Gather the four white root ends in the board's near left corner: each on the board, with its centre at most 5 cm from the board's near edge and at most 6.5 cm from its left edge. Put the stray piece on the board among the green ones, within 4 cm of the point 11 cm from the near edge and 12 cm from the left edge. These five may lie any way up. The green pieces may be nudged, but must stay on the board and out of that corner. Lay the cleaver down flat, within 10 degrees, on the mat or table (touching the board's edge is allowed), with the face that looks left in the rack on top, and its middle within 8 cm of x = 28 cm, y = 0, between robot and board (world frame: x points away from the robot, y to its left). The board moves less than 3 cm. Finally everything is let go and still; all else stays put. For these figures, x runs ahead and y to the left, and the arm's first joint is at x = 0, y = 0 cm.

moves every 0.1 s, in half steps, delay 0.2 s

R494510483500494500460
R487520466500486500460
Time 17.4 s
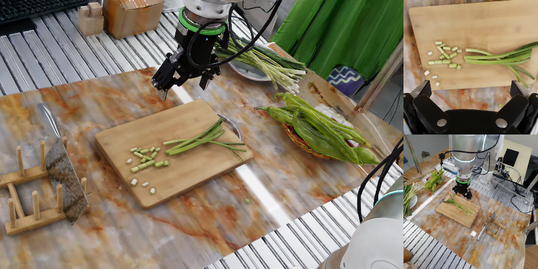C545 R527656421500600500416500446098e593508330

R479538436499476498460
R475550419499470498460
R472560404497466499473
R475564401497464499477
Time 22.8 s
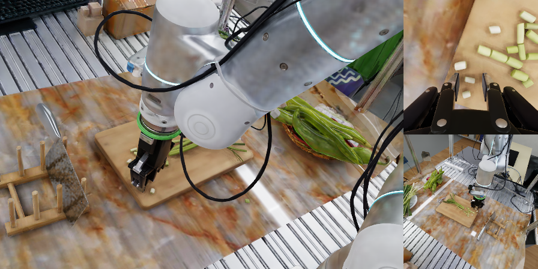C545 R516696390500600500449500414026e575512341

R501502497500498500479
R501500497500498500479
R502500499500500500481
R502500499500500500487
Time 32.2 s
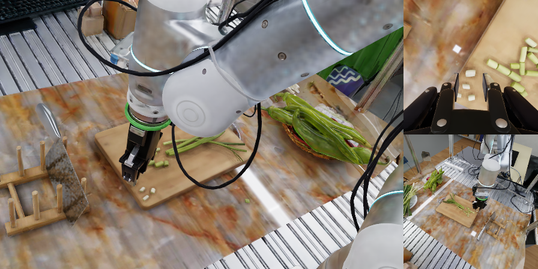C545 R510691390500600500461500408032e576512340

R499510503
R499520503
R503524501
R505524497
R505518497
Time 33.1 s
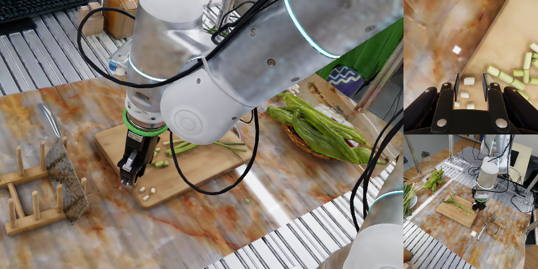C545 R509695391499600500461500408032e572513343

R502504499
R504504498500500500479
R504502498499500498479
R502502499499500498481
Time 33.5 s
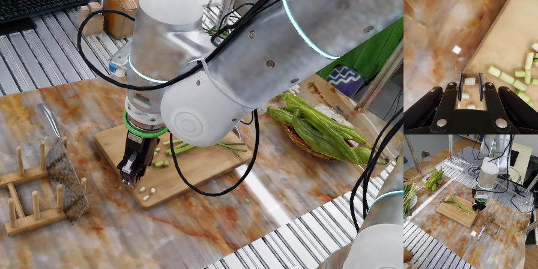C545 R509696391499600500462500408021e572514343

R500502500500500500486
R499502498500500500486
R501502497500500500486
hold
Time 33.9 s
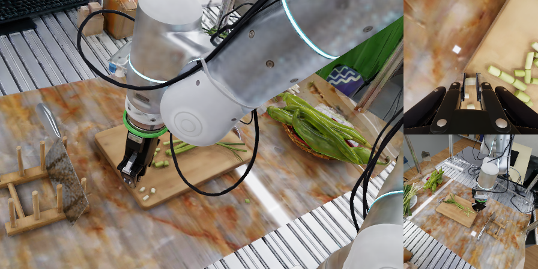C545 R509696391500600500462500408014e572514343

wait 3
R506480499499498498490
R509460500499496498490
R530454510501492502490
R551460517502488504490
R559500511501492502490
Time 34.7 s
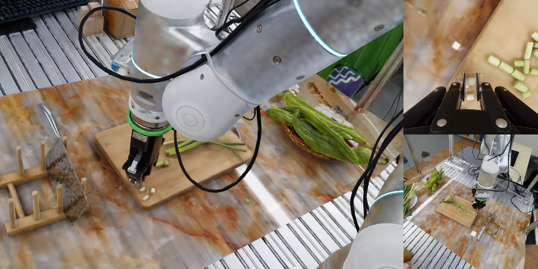C545 R512692390501600500465500406014e575512341

R549532504
R531538496
R521532494
R508518498
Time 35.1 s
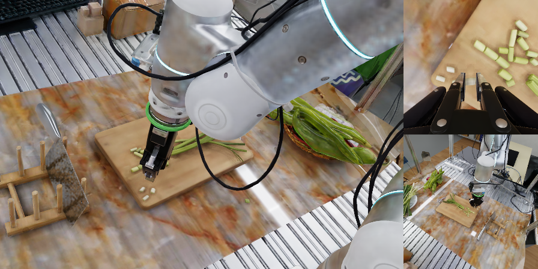C545 R520692393499600501470501405014e580511339

R504510498
R502504499497500499514
R502504499500498500508
R498502501500500500508
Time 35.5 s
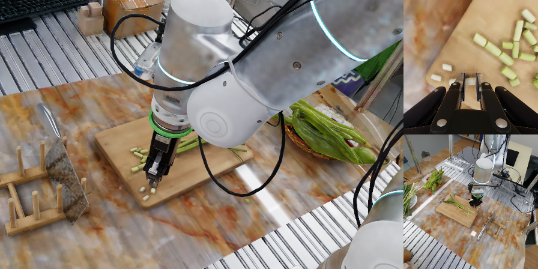C545 R522695392500600500470500405014e578512341

hold
hold
hold
hold
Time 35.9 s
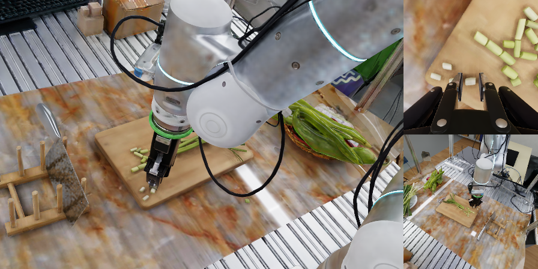C545 R522696392500600500470500405022e578512341

R500478500
R503456501
R520430504501518502500
R538420505502536504500
R572444506502554504500
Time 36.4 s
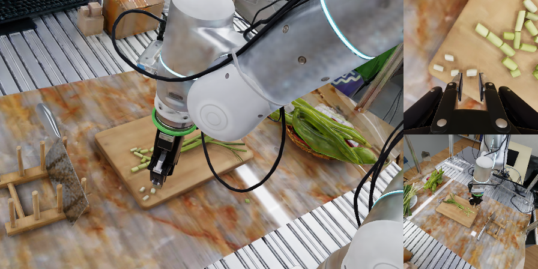C545 R524691391502600499468499405022e582510338

R600472504500566500500
R623494496498570496500
R625500496499570498500
R624500494499570498500
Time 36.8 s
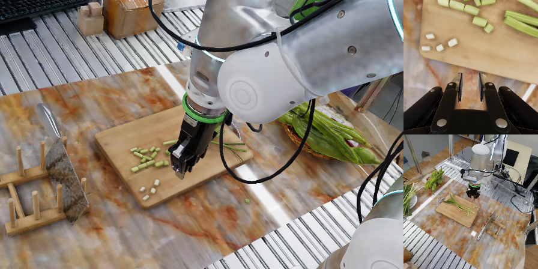C545 R541682391501600498428499430022e597507325

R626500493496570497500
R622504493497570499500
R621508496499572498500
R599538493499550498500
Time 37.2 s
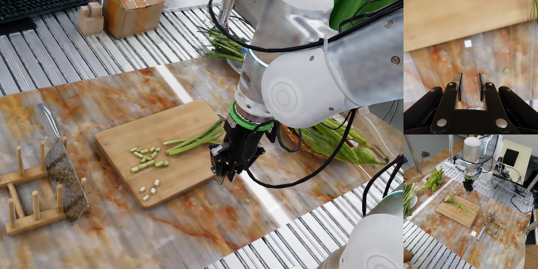C545 R561682390501600497405499468022e604507318

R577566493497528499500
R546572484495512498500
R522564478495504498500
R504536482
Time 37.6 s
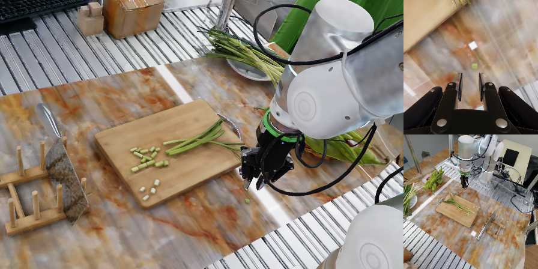C545 R577689392499600497400499499022e603507319

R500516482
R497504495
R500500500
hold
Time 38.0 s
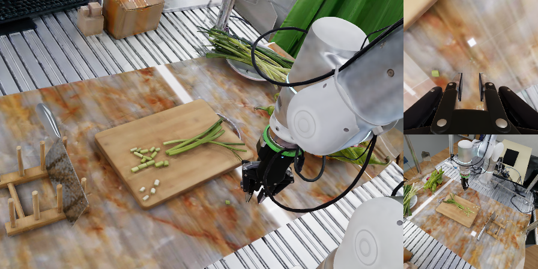C545 R579695389500600495400500500022e601508328

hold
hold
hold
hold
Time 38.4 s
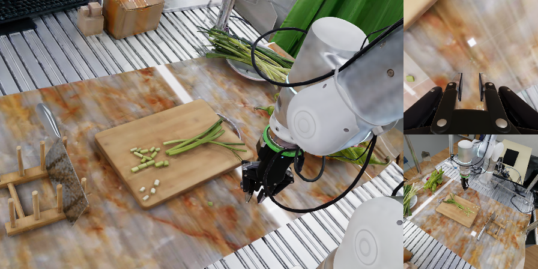C545 R579695389500600495400500499022e601508327

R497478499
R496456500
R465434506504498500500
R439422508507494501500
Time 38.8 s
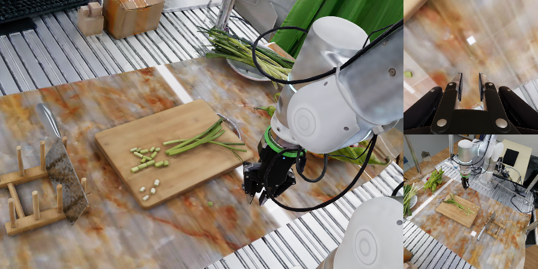C545 R580694387500600494400500499022e602508324

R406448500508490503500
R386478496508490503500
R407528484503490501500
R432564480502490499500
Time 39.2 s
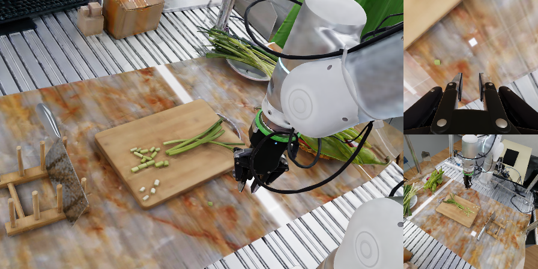C545 R568683387500600497400500498022e604507311

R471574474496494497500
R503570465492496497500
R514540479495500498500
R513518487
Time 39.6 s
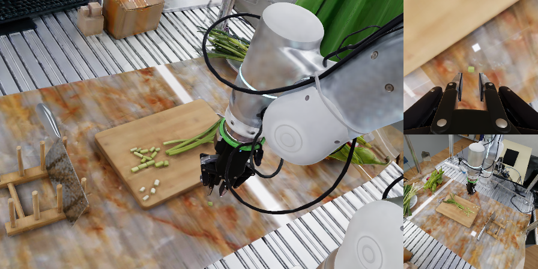C545 R555692387499600500400499493022e600508325

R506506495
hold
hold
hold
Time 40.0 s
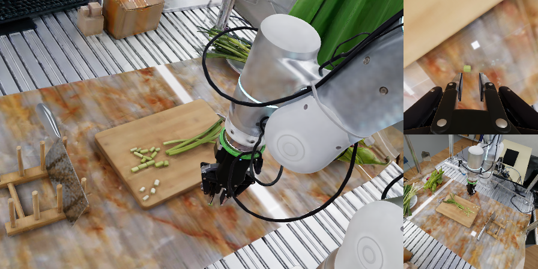C545 R556695385500600498400500493022e598508331

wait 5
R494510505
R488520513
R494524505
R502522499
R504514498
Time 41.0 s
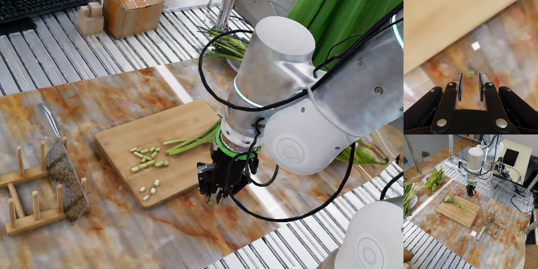C545 R554698386500600499400500493022e596509336

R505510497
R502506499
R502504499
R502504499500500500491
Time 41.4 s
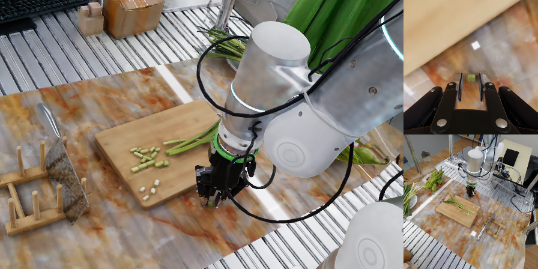C545 R555700386500600498400500493022e595510339

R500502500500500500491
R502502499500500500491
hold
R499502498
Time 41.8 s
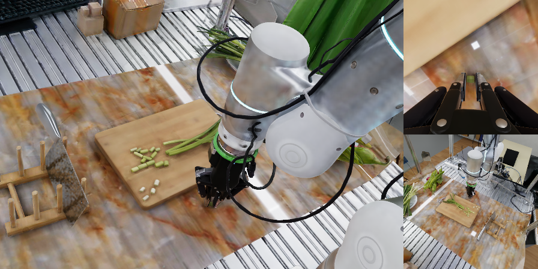C545 R555700386500600498400500493013e595510341

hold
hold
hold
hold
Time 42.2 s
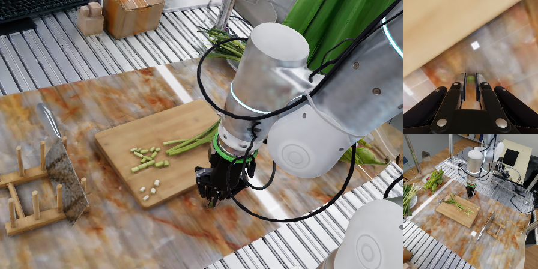C545 R555701386500600498400500493012e596510341

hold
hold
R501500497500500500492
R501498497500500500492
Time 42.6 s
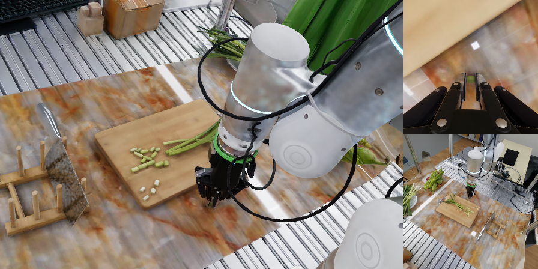C545 R555701386500600498400500493012e596510341

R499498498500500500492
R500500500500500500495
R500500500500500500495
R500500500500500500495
